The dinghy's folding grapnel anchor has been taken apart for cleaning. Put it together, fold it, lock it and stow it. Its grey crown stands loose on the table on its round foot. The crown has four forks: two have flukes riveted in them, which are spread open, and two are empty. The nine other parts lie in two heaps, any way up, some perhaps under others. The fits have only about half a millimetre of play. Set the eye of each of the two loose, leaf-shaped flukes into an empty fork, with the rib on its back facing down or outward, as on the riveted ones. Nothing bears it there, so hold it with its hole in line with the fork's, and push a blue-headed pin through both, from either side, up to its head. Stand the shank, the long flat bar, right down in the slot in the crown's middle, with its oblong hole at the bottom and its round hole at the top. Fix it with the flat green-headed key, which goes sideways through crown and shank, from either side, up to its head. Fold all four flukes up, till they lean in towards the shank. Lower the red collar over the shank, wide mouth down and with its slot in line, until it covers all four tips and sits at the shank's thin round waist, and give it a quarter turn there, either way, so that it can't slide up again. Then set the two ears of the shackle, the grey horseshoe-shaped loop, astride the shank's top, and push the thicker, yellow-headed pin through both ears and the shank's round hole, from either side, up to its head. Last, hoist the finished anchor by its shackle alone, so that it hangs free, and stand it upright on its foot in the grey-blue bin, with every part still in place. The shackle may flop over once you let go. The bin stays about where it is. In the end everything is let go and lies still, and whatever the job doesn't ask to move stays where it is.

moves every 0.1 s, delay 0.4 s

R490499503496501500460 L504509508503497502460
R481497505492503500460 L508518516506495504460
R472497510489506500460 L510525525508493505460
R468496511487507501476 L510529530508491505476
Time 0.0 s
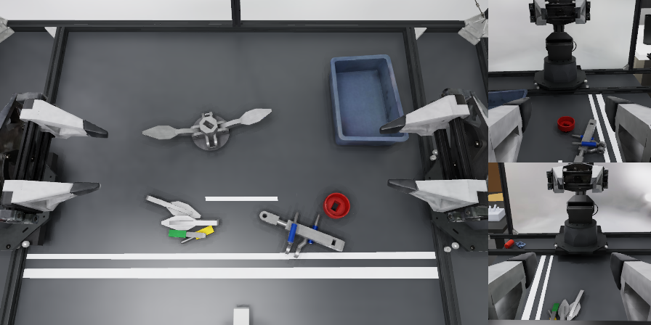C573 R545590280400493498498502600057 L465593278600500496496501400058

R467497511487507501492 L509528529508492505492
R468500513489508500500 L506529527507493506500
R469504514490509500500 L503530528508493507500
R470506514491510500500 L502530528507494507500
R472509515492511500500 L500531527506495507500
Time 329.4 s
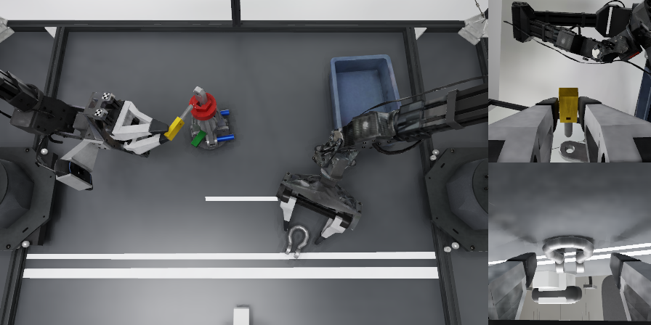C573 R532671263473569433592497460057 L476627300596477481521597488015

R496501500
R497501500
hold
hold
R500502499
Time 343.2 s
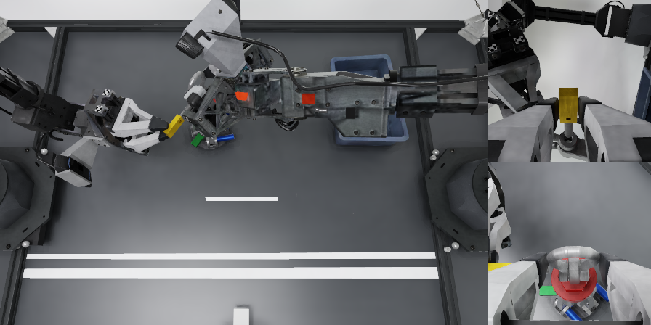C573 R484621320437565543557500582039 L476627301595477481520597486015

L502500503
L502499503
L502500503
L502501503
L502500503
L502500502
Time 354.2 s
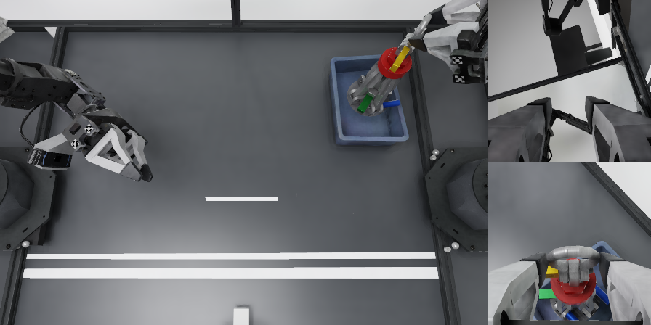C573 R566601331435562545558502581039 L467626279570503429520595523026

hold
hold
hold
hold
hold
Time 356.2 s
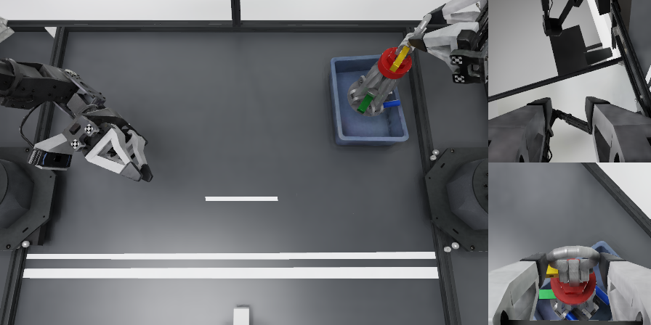C573 R566601331435562545558502581039 L467626279570503428520595523026

hold
hold
hold
hold
hold
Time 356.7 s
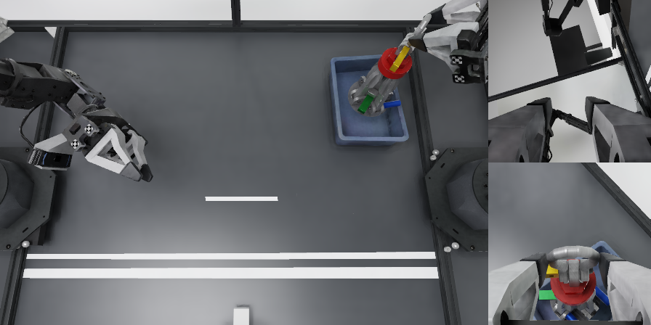C573 R566601331435562545558502581039 L467626279570503428520595523026

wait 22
R500501501
R500504501
R500506501
R501508502
R500511501
R500513500
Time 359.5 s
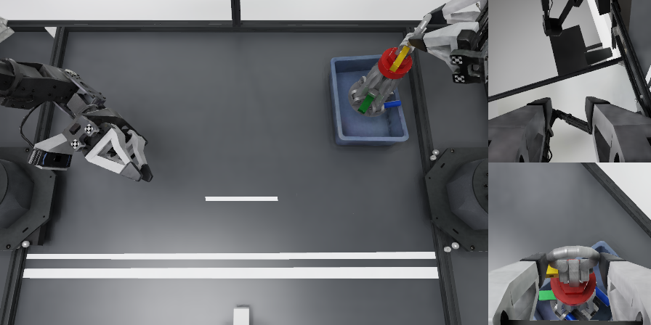C573 R566601331435561545558502582039 L467626279570503428520595523026

R500512500
R500512499
R500513500
R500511500
R500511500
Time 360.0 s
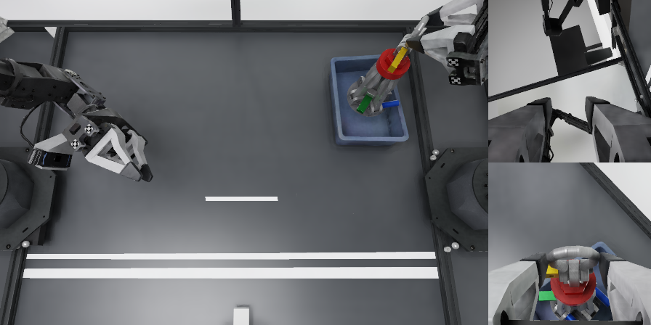C573 R566604332435561545558501581039 L467626279570503428520595523026

R500513499
R500512500
R500512499
R500513499
R500512499
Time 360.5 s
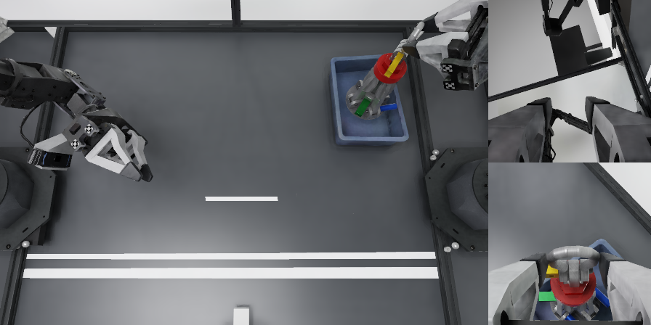C573 R566607332435561545558501581039 L467626279570503428520595523026

R500512499
R500512499
R500512500
R500512500
R500512500
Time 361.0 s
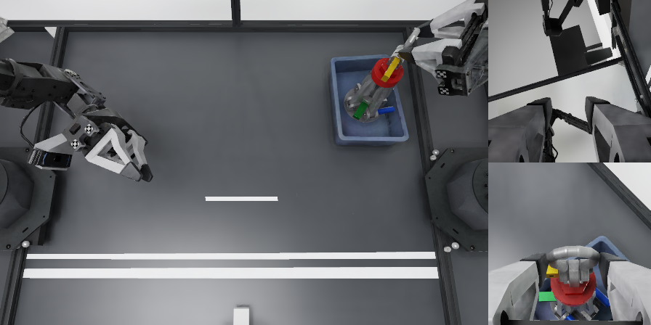C573 R566610332435561546558501581039 L467626279570503428520595523026

R501512500
R501512500
R500513499
R500512499
R500512499
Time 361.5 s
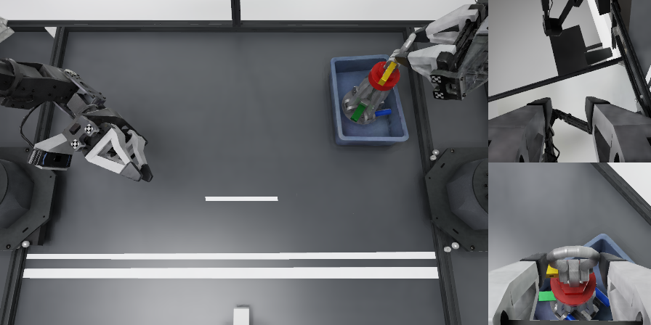C573 R566613332435561545558501582039 L467626279570503428520595523026

R500513499
R500512499
R501513499
R501512499
R500512499
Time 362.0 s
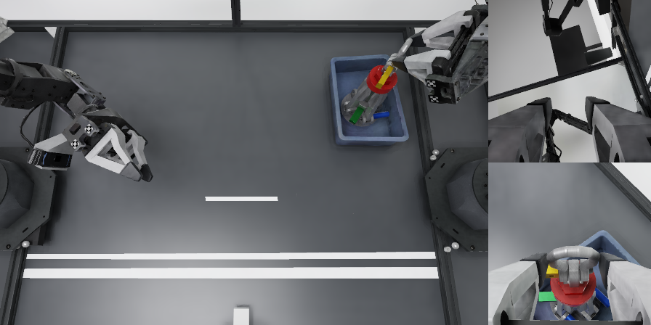C573 R566616332435561546558501581039 L467626279570503428520595523026

R501510499
R501508499
R500506499
R500506499
R501506499
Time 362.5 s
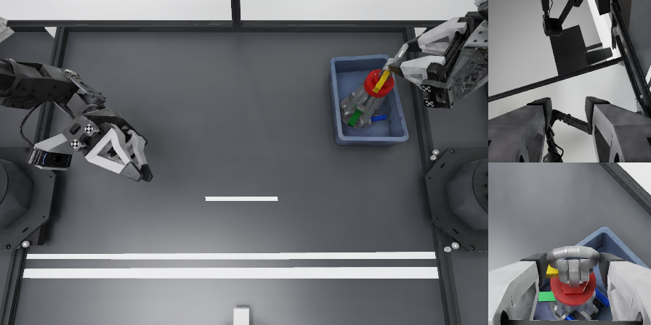C573 R566619332435561546558501581039 L467626279570503428520595523026

R501506499
R501504499
R501504499
R500504499
R501503499
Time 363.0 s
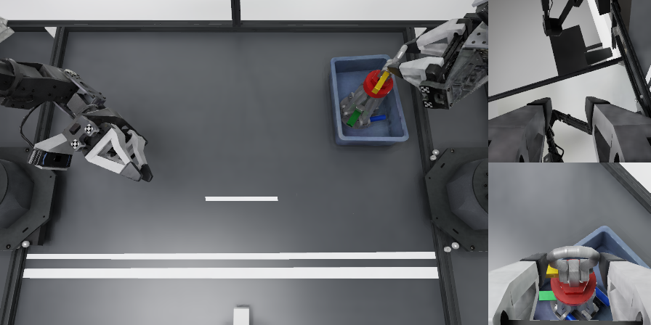C573 R566620332435561546558501581039 L467626279570503428520595523026

R501503499
hold
hold
hold
hold
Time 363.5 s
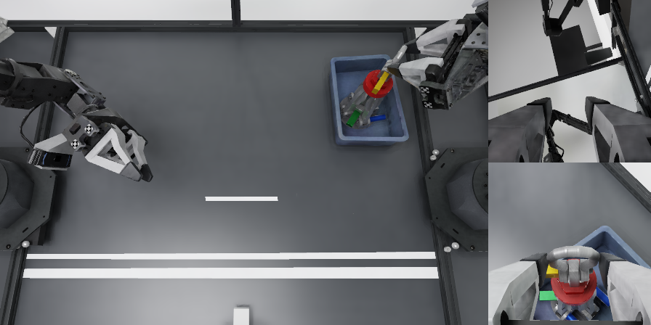C573 R566620332435561546558502581039 L467626279570503428520595523026

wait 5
R500500500500499500514
R500501499499499500511
R500501500499500500509
hold
hold
R499498501
R499491503502500502500
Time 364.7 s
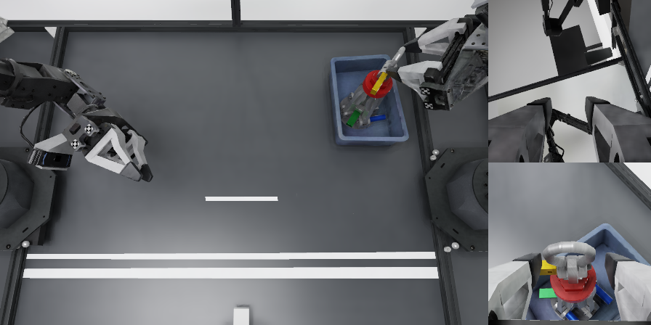C573 R566621331435561545558502582049 L467626279570503428520595523026

R499485504504500503500
R501481502504500502500
R502480499503501502500
R506474496
R509469493
R508469487502497499500
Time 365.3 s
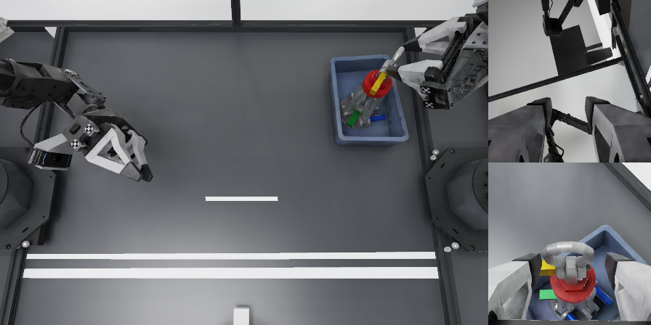C573 R566619332434560545557501582049 L467626279570503428520595523026

R506471482502495499500
R497485473502489497500
R488497466502484496500
R483502461502481497500
R483502460503480497500
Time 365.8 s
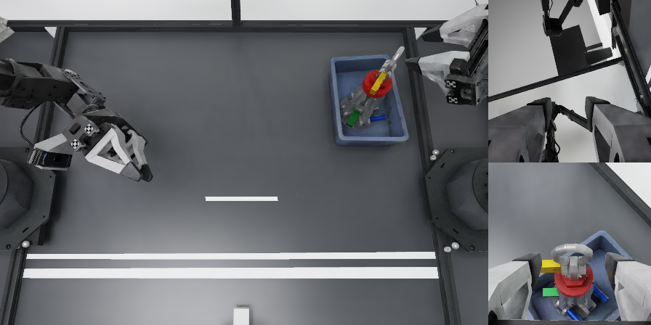C573 R569609328434559546557500582049 L467626279570503428520595523026

R489502474503487498500
R491503473503486498500
R492504468504484498500
R492505459505480498500
R492504456505478498500
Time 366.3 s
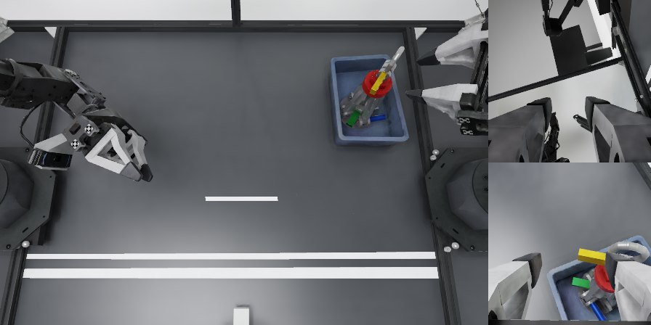C573 R564608314427561532536494593049 L467626279570503429520595523026

R495505458505479498500
R498505462505481499500
R499503473504486499500
R501504478503489499500
R502504480502490499500
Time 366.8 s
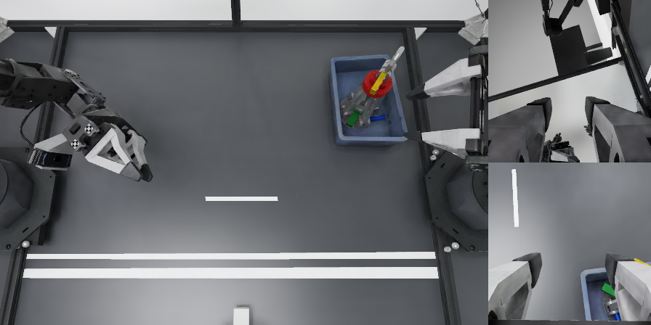C573 R561609297422561514507487599049 L467626279570503429520595523026

R502504480502490499500
R502503483502491500500
R501503488502493499500
R501503491501495499500
R502502491501495500500
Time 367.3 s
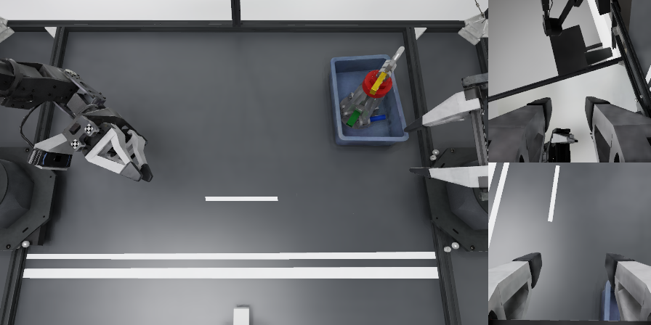C573 R561610287421561503490482598049 L467626279570503429520595523026

R502502490502494500500
R502502489502494500500
R502503490502494499500
R502503492501496499500
R501502496
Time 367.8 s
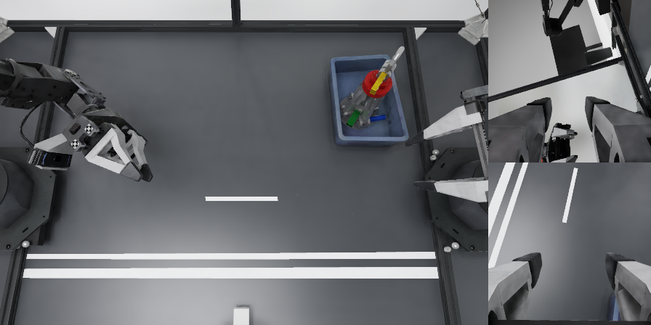C573 R562610282421561497482480596049 L467626279570503429520595523026

R500502498
R500502499
hold
hold
hold
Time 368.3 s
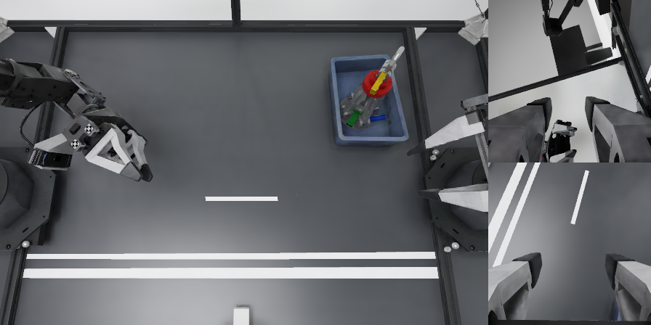C573 R562611279421561494476478595049 L467626279570503429520595523026

hold
hold
hold
hold
hold
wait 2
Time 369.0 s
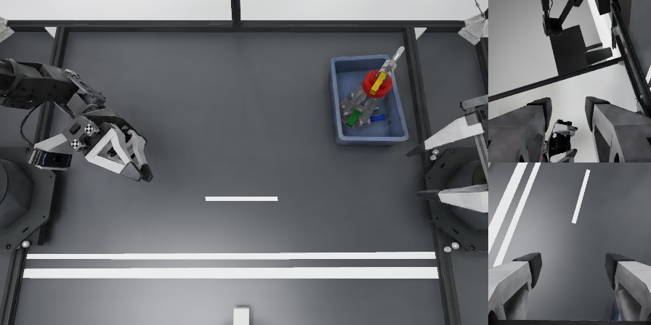C573 R562611279421561494476478595049 L467626279570503429520595523026

hold
hold
hold
hold
hold
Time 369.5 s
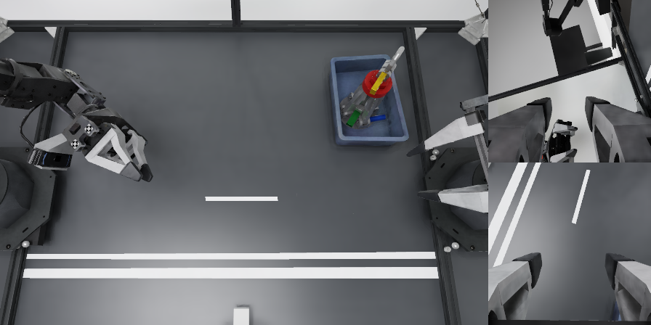C573 R562611279421561494476478595049 L467626279570503429520595523026

hold
hold
hold
hold
hold
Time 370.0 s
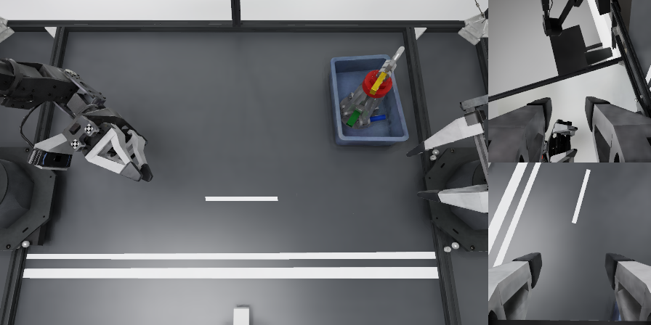C573 R562611279421561494476478595049 L467626279570503429520595523026

done
